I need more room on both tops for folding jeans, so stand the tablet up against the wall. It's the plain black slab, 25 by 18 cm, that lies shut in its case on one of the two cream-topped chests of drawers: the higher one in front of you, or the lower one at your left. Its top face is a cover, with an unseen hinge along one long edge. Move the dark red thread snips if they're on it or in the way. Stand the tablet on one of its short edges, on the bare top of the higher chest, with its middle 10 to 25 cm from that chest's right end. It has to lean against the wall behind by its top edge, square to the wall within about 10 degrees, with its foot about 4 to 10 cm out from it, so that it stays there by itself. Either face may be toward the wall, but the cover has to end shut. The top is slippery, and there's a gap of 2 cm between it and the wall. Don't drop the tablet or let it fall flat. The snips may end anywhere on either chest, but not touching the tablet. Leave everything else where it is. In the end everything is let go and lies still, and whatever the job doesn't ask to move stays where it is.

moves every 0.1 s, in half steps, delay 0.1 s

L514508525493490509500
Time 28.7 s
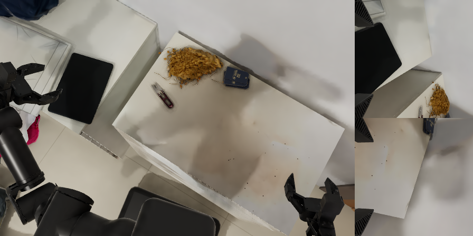C577 R602774269513558580599497486103e545765161 L395779351564559550562499422104e397762247

L526516552485480516500
L532504546490488512500e486486520
L532506546490488512500e480482527
L527522550484482519500
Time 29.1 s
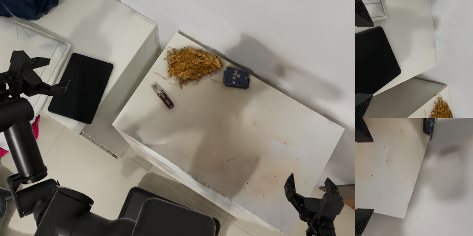C577 R602774269513558580599497486103e545765161 L399782359553568551571498430104e396761252

L531516544487488516500
L531512548488488513500
L527524554484482515500
L533520549487486511500
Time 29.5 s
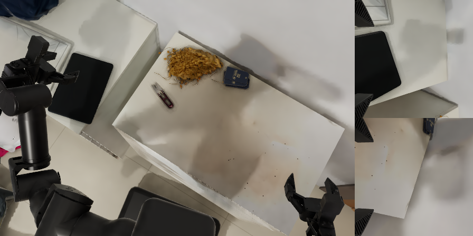C577 R602774269513558580599497486103e545765161 L404787368538579548579498439104e396757261

L529522549487486511500
L526532552485484512500
L530532553485484510500
L530532551484484508500
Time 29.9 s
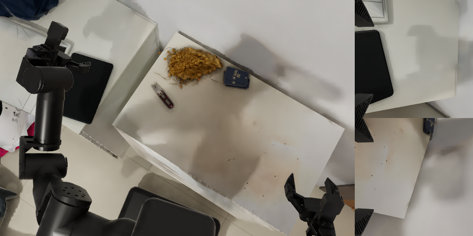C577 R602774269513558580599497486103e545765161 L409795377526587543586499449104e402753274

L532538552484484508500
L533538549484486508500
L528520534491490504500
L522514530493492503500
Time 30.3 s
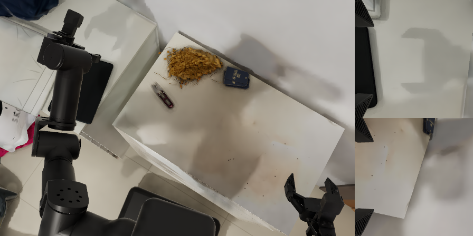C577 R602774269513558580599497486103e545765161 L413803386516592535591500459104e413747287

L514522527493492503500
L520522525493492503500e555468539
L518516521494494500500e549468533
L523512517495496498500
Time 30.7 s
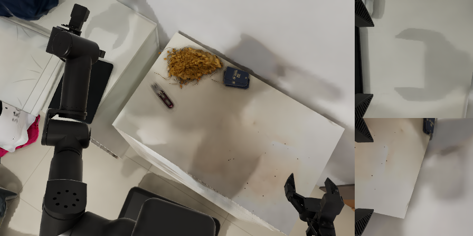C577 R602774269513558580599497486103e545765161 L415808390511595531593501464104e421741294

L514508514496496500500
L509506512496496501500
L510504509
L512504508497498499500
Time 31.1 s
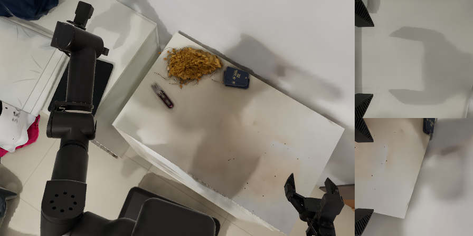C577 R602774269513558580599497486103e545765161 L417810392509596528594501467104e426736299

L509506507
L510504509497496499500
L507504508
L510500505
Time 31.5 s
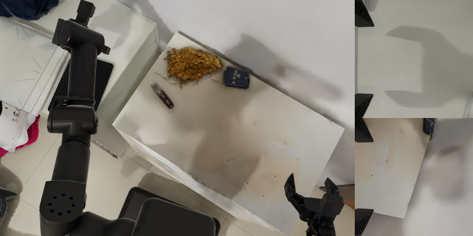C577 R602774269513558580599497486103e545765161 L417812394508596526595501468104e428731302

L505498502
hold
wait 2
L500514494
L498528488
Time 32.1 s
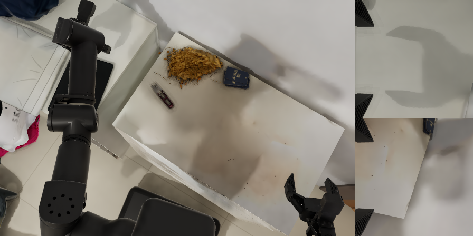C577 R602774269513558580599497486103e545765161 L418812394508596527595500469104e429730302

L495540481
L495542481498498501500
L493528475
L493514469
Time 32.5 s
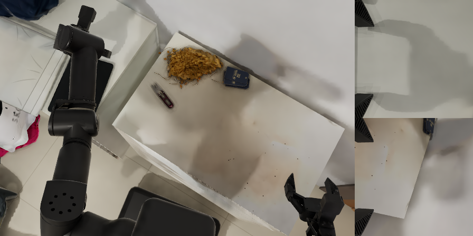C577 R602774269513558580599497486103e545765161 L417818391509596526595500469104e428735299

L482510458
L478510446
L472510438
L468514431
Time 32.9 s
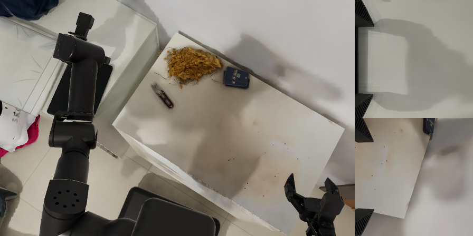C577 R602774269513558580599497486103e545765161 L416817384510596527595499469104e424745292

L468516431
L470514430e478548440
L471512434497502503500e483544442
L478514436
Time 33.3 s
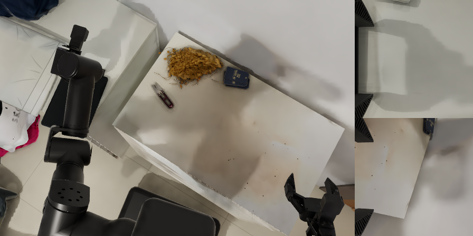C577 R602774269513558580599497486103e545765161 L412817373509596527595500469104e419754282

L482512447
L481510456
L489498481
L494490500e517502504
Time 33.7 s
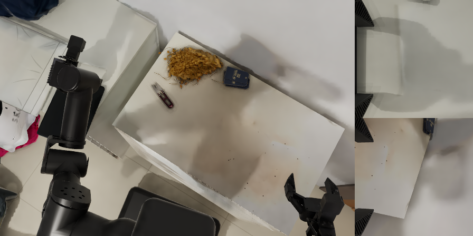C577 R602774269513558580599497486103e545765161 L410818364510596526595499468104e416759275

L499460513e515492518
L511436517502500499500
L494436500512506508500
L482452479520512514500
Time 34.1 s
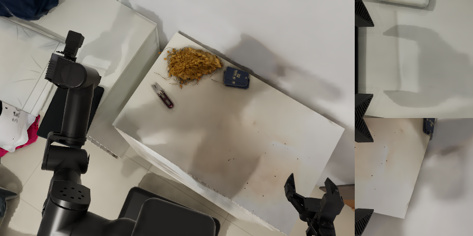C577 R602774269513558580599497486103e545765161 L410810366509596527595501468104e416758275

L475484443522518518493
L469496428525520521493
L470504419525520521489e509554353
L473506416524518519492e511542346
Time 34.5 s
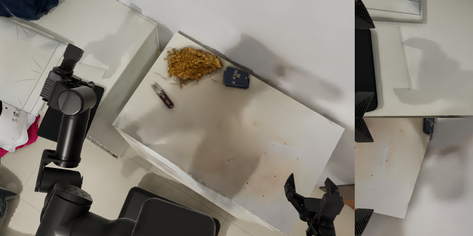C577 R602774269513558580599497486103e545765161 L405803358501590544588520458098e411765257

L470506415523516517491
L470504415523518517494
L467502416524518519492
L466504415522518519494e479462335
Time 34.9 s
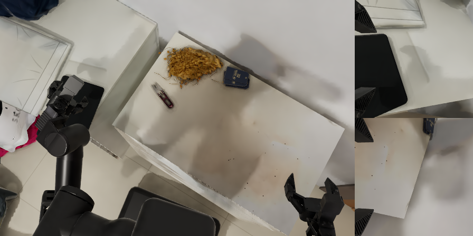C577 R602774269513558580599497486103e545765161 L401801345498579562578540452088e412769227

L465504413522518519492e468440341
L463504411521518522494
L460506410520516520492
L461506412520516520494e470404381
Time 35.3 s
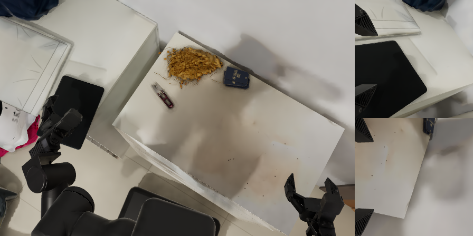C577 R602774269513558580599497486103e545765161 L396799332498564577564560452080e409759199

L461508412520516520492e454392400
L463510411519520523494
L463510413519520523492
L462508416520518520494
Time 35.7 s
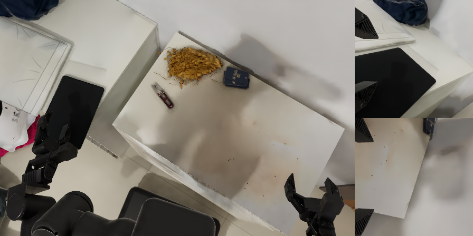C577 R602774269513558580599497486103e545765161 L391797318502547588549577458072e404741181

L463506418520518520492e447418477
L464504420520518520494e436422490
L476514426519522523493
L480520435520520520495
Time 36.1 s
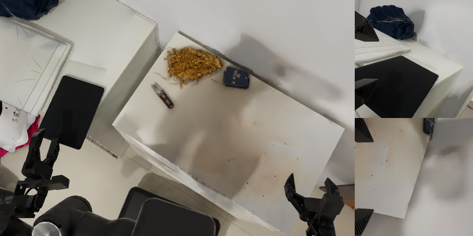C577 R602774269513558580599497486103e545765161 L385795304508530595532590469063e396728177

L486528452522520519495e452490531
L490536463524520519500e446502544
L505550474522522518500
L508550486518516515500
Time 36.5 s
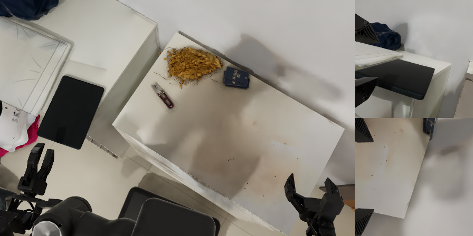C577 R602774269513558580599497486103e545765161 L382800294519514597515597483059e388728182

L510540498515512511500
L507532502512510508500e479524540
L505526502511508507500e478518538
L509524501507510506500
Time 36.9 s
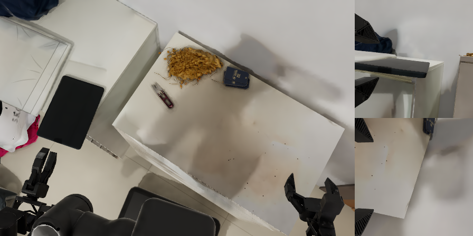C577 R602774269513558580599497486103e545765161 L383807293525505597506600493058e385734189

L509520501506506504500
L505514502506504504500
L506514500503504503500
L504512500504504505500
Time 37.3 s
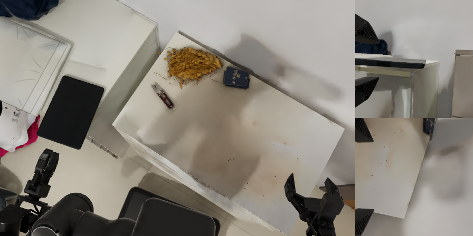C577 R602774269513558580599497486103e545765161 L384810292529502596503600497058e384737193

L504512500506504504500
L504512500505504502500
L503508501
L501504502
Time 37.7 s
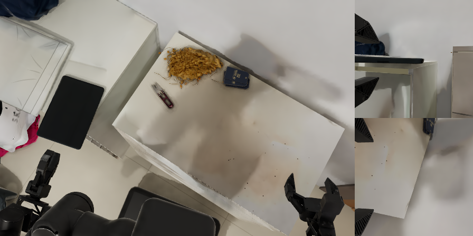C577 R602774269513558580599497486103e545765161 L385812292531499595501600500058e384740196

hold
hold
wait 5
L508500522500502500495
L517498545500502500495
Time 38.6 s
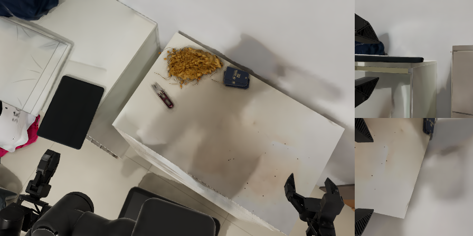C577 R602774269513558580599497486103e545765161 L385813293532500595500600500058e384740197

L519494557500500500493
L515494552502500499495
L510494539
L508496533502500499493
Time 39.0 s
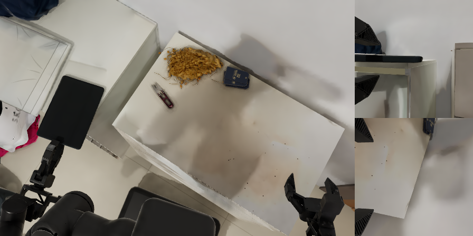C577 R602774269513558580599497486103e545765161 L388813302532500595500600500051e384742199

L508498527500500500494
L509496524500500500495
L507496519
L504496516
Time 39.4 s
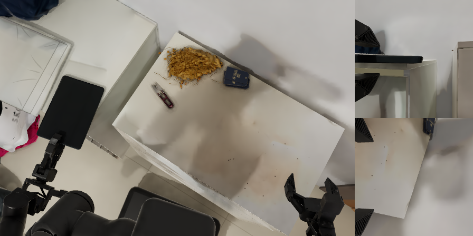C577 R602774269513558580599497486103e545765161 L390813307533500595500600500045e384744201

L502496512
L502496510502500499488
L502498510502500499488
L502500512500500500491
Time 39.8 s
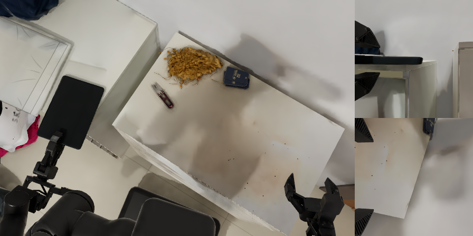C577 R602774269513558580599497486103e545765161 L390812309533500595500600500043e384744202

L504500511
L503498507500500500466
L500498504500500500466
L499498503499498498476
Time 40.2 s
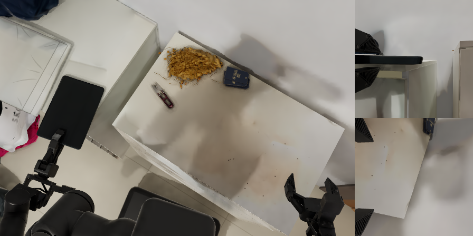C577 R602774269513558580599497486103e545765161 L391812310533500594500600500020e384745203

L501500502499498498487
L500500500500500500487
L500500500500500500487
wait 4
R485500499504490488500 L500480500
R469498497508478476500 L500462500
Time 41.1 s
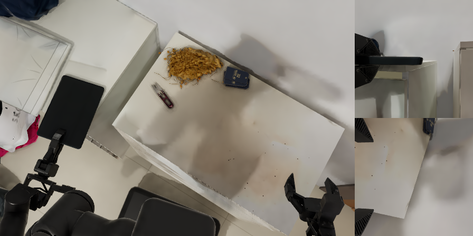C577 R601774270513557581599495488103e544764159 L391812311533500595500600500014e384744202

R460510489507476474494 L507440497502506499490
R461514487505476474494e485446414 L517422500506512498490
R465514487504478477492e507440416 L530418501506520498490
R468514484502478478494 L542422499506526498490
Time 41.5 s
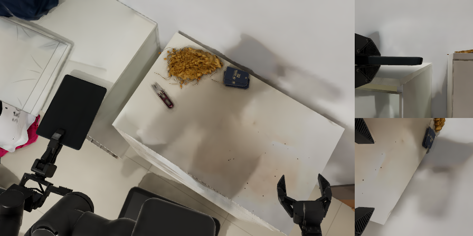C577 R594772270509548587597476503098e538758147 L394803309538502592500600498014e381738198

R477512489503484484500 L536440499504522499490
R478510491504484483500e523454453 L541444502506524498490
R470506494509478478500e536446448 L549442501506528498490
R473512491503482484500 L542450504506522498490
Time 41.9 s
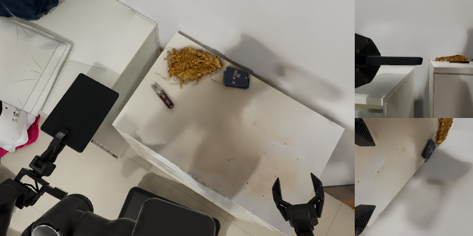C577 R589772269504542590591461514094e540749138 L402795308553503585499600497014e376732199

R475514490503484486494 L543452501506522498490
R471504496509478479494e528468477 L554452497504528499490
R479508495505484485495e533470479 L547456500505522496490
R478510493503482486495 L546460502505522496490
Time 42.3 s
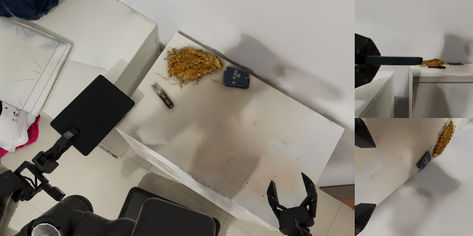C577 R584773268497538593583449523089e545743132 L412788306567503574499600498014e371727203

R470504494509476479500 L557460498503528497490
R481508494507484485500 L549460499505522496490
R482508496508484486500 L548462501505522496490
R471502498510478481500 L559464497503528497490
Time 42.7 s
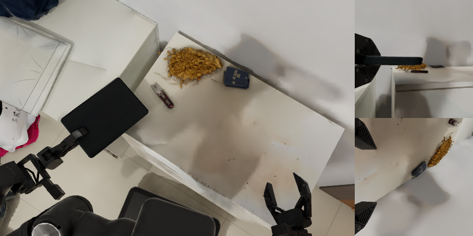C577 R579773267489533594573438530086e549740131 L421784305578503563499600498014e368725209

R482504498506484487500 L549466501505522496490
R482502498508484488494 L550466503507522495490
R473500497515476482494 L561466497505528496490
R482504498508482486495 L552466497504522494490
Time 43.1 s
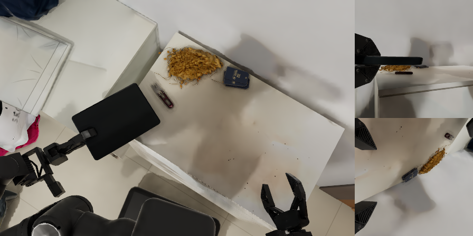C577 R574773266480528594561428534084e553741132 L431782303587503549498600498014e366724215

R485502499508482488500 L553468499504522494490
R476500498513476484500 L565472497502526495490
R485504499510484488500 L553472499502522495490
R485502499510484488495 L555470499502522495490
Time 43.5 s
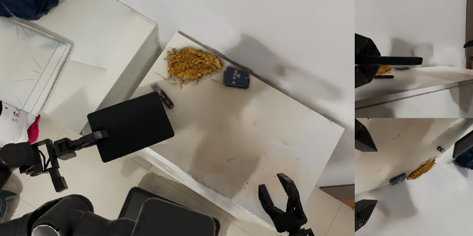C577 R570773266469524592548420536080e559742135 L441779301594503534497600499014e363724224

R476498498513476484495 L565472497502528495490
R485500499509482490500 L554470497502522493490
R485500501512482491500 L556468501504522492490
R476500498517474487500 L567472496502526493490
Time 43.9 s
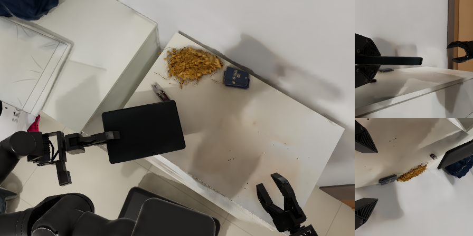C577 R566773265459519589536414535076e565743139 L451778299598503519497600499014e363724235

R485500501511482489500 L553474499502522495490
R487500500512482491495 L554472501502522493490
R475500496517476489495 L567474496500526494490
R487500500512482491500 L553472499502522493490
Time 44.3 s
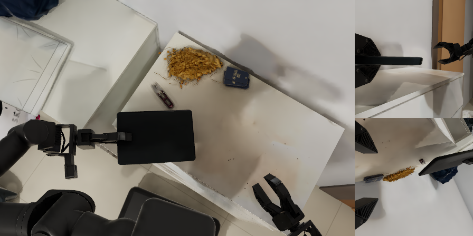C577 R561773264447514583524408531074e570746144 L462777297600503502497600498014e364724247

R486496503514482491500 L553470506504522494490
R478498500517476489500 L566474501502526495490
R486498503514482493500 L556472502504520494490
R488496502515482494495e531504537 L561464514505518490490
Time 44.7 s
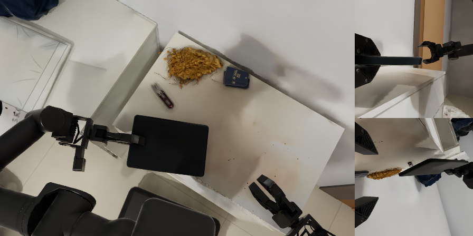C577 R558773263437510577515404525071e574749151 L471778294599504486495600498014e368726258

R478498500519476493495e533506548 L570470504501526491490
R485498499512480493500 L560472501501522491490
R486494503513482495500 L562460513504516488490
R485498499515480494500 L560468505501520491490
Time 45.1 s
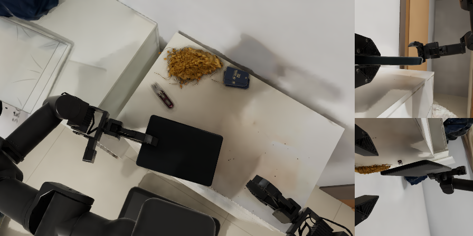C577 R554773263426506567507401516067e580751160 L482776293595503470496600499014e378737267

R485492506516482496500e515508541 L561476497499522492490
R495490508510492498500e523490515 L541468508501510491490
R494496500507492497495 L535468508501508491490e525496533
R490502495507490497495 L530474501499510492490e524492536
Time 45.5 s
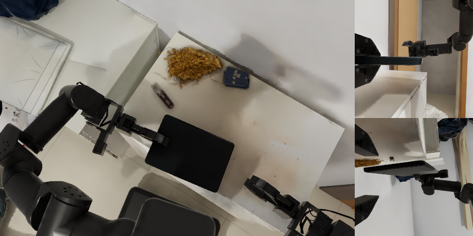C577 R552773263420502560503400508067e582752166 L491776293591503459497600500014e387742274

R490496502508490499500e518492513 L530476500499510492490
R492496501507490497500e522484507 L527474503500508494490
R493500498505492496500 L523474500497508493490
R493500498504494499500 L522476502497506493490
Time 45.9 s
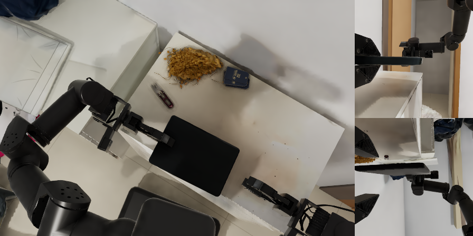C577 R550773263416501555501400503063e585751168 L495776292588503453497600501014e392742279

R494500500504496499500 L520476501497504493490e510486522
R494498500504496499500e528472494 L517476500499504492490e507480523
R494498500504494499500e536462493 L513474501500504494490
R493506492501492497500 L516474503498504494490
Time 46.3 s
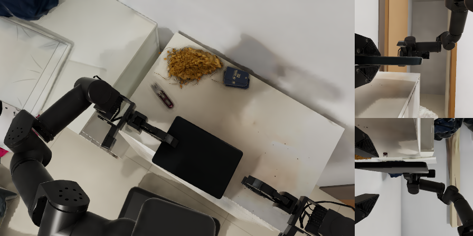C577 R550772263415499553501400500063e587749169 L497776291587503450497600501014e394741282

R494504496 L512476504498502494490
Re507490497 L510476503497502493490
Re507490495 L505480502498500494490
L506478500498500494490
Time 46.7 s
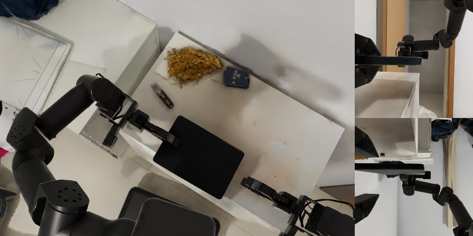C577 R549773263414499551500400499063e590746169 L498776292586503449497600501014e396740284

L506476500497500493490
L505474502497500493490
L505482502
L503490501
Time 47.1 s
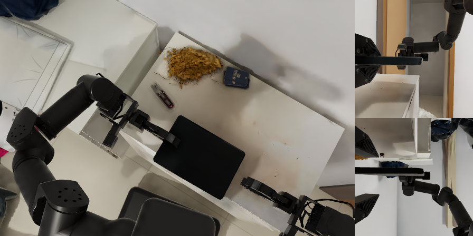C577 R549773263414500550500400499063e590746169 L499774292586501449499600500014e396740284

L502494499
hold
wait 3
R479500512500500500494
R458502524500500500494
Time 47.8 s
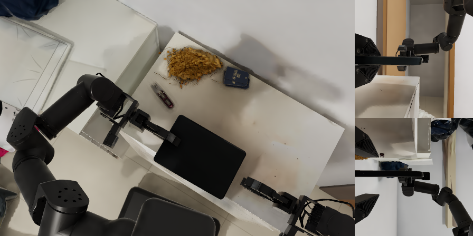C577 R548773263414500550500400500062e591745169 L499773292586501449499600500014e396740284

R449502530500500500490e504500509
R455502528500500500492e514490508
R467508514497498499495
R472504511500498500491
